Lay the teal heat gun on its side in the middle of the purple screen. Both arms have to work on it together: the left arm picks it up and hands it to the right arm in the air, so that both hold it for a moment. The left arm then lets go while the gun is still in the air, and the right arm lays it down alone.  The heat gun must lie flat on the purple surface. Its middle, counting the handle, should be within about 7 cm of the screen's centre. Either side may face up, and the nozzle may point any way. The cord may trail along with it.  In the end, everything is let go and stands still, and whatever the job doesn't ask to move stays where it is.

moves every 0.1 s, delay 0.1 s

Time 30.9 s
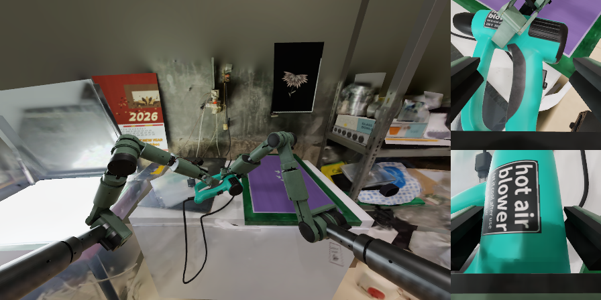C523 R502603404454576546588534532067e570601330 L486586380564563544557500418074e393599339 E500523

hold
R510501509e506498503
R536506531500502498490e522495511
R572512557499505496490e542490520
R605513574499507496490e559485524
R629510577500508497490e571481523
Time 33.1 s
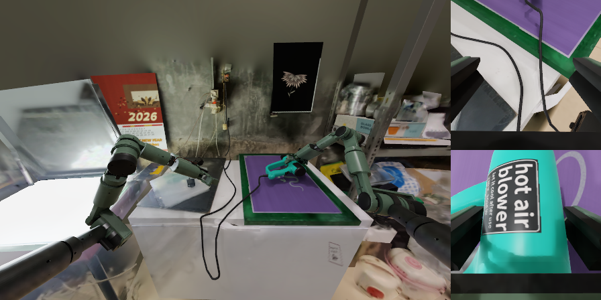C523 R603609450467577554594530514067e622586341 L486586380564563544557500418074e393599339 E500523

hold
hold
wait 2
R500504500
R500508500
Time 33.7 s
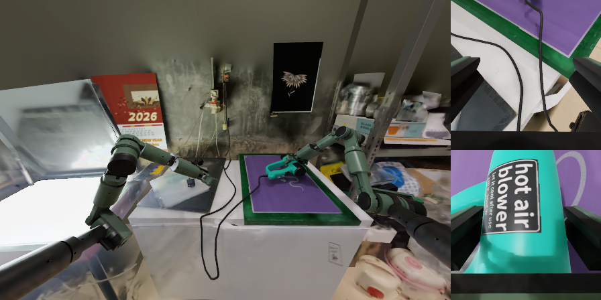C523 R603609450467577554594530514067e622586340 L486586380564563544557500418074e393599339 E500523

R500510499
R500509500
R500508500
R499507500
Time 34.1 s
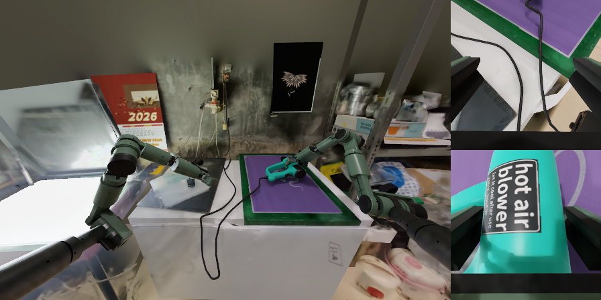C523 R603613450468577554594530514067e622588339 L486586380564563544557500418074e393599339 E500523

R499506500
R500506500
R500505500
R500504500
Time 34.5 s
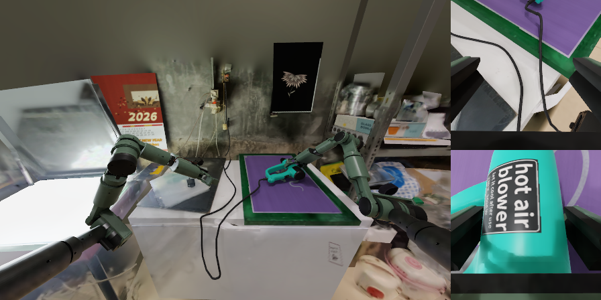C523 R603615450467577554594530514067e622590339 L486586380564563544557500418074e393599339 E500523

R499504500
R500505499
R500504499
R500504500
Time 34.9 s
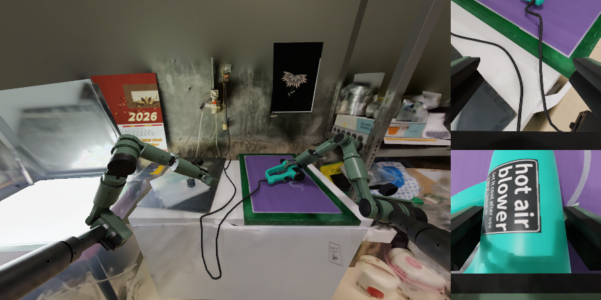C523 R603617450467578554594530514067e622591338 L486586380564563544557500418074e393599339 E500523

R499504500
R499504500
R500504500
R500504500
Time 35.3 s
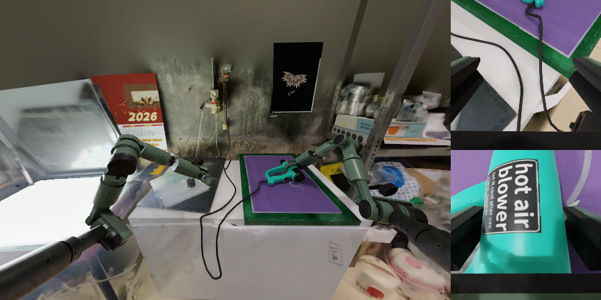C523 R603619450468577554594530514067e622592338 L486586380564563544557500418074e393599339 E500523

R500504500
R500503500
R500502500
hold
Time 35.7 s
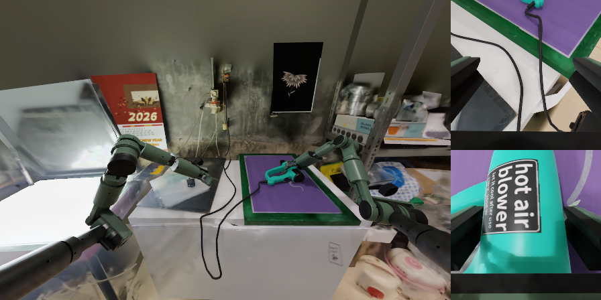C523 R603619450467577555594530514067e622592338 L486586380564563544557500418074e393599339 E500523

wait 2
R500501499499500499514
R500501500499500499509
R500500500500500500508
R500499500500500500506
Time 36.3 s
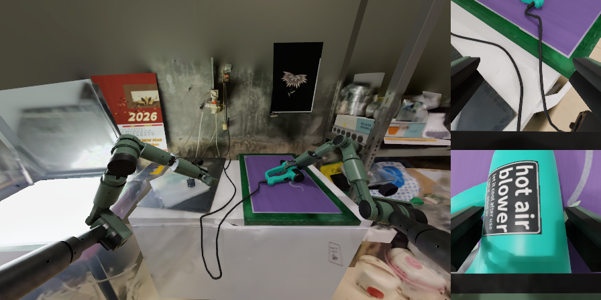C523 R603619451468577555594530514072e622592338 L486586380564563544557500418074e393599339 E500523

hold
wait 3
R502495497
R504490494
R505488493
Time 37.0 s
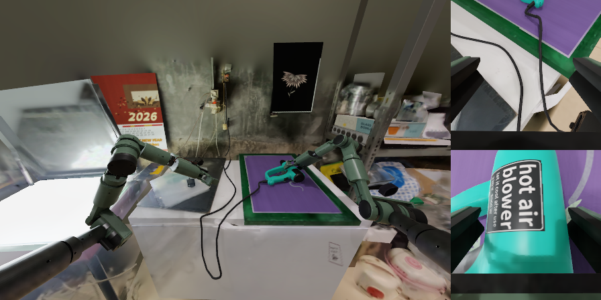C523 R603617449467578554594530514073e622592338 L486586380564563544557500418074e393599339 E500523

R505488493
R504489494
R504489494
R505488493
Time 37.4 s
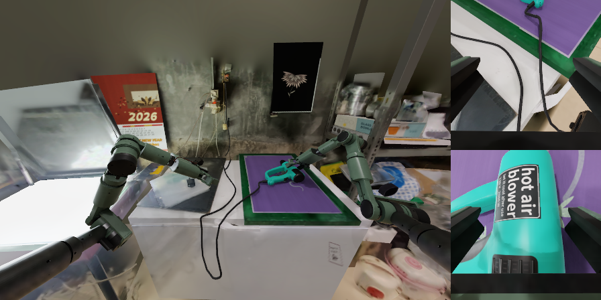C523 R605613446468578554594530514073e624591338 L486586380564563544557500418074e393599339 E500523

R505488493
R504489494
R504488494
R504488494
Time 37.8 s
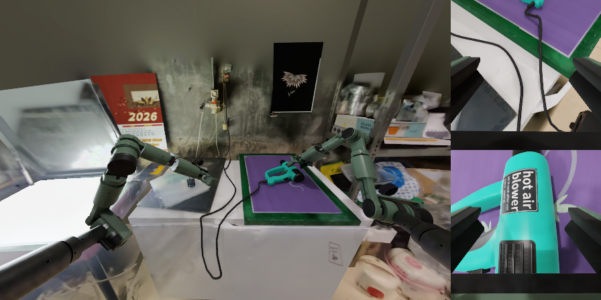C523 R607608443468578554594530514073e625590338 L486586380564563544557500418074e393599339 E500523

R505488493
R505488493
R504487493
R504487494
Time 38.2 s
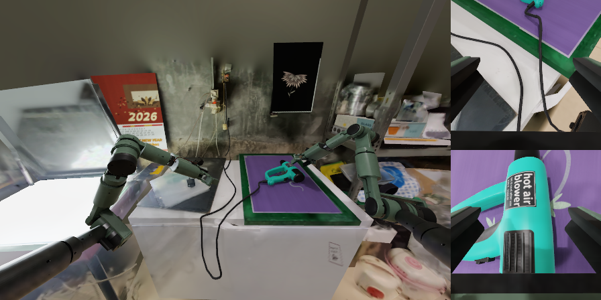C523 R608604441468578554594530514073e626589338 L486586380564563544557500418074e393599339 E500523

R504489494
R503493497
R501498499
hold
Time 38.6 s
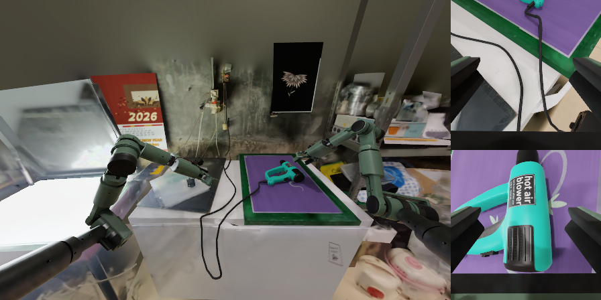C523 R609600439468577554594530514073e627588338 L486586380564563544557500418074e393599339 E500523

hold
hold
hold
hold
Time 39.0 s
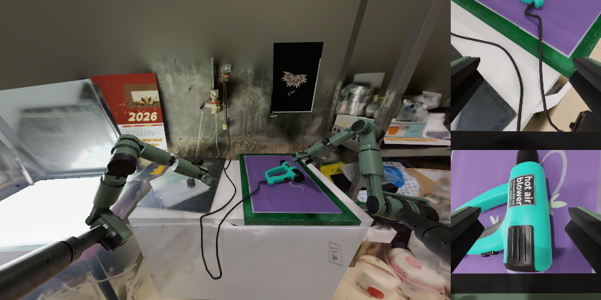C523 R609600439468577554594530514073e627587338 L486586380564563544557500418074e393599339 E500523

hold
hold
hold
hold
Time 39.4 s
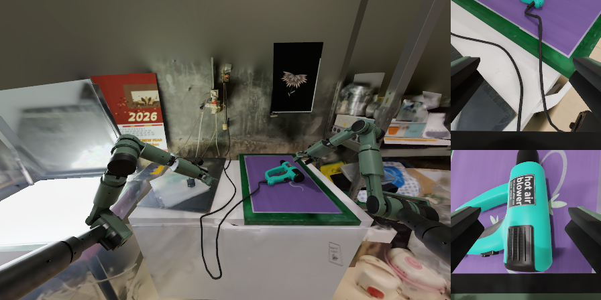C523 R609600439467577554594530514073e627587338 L486586380564563544557500418074e393599339 E500523

hold
hold
hold
hold
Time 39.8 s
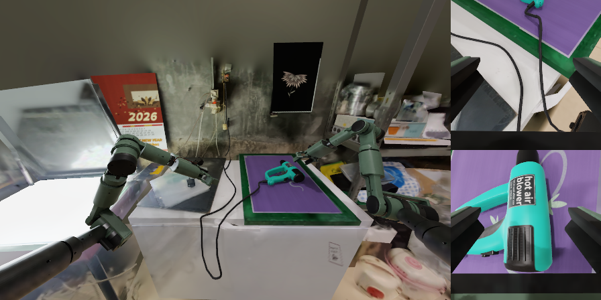C523 R609600439467577554594530514073e627587338 L486586380564563544557500418074e393599339 E500523

done
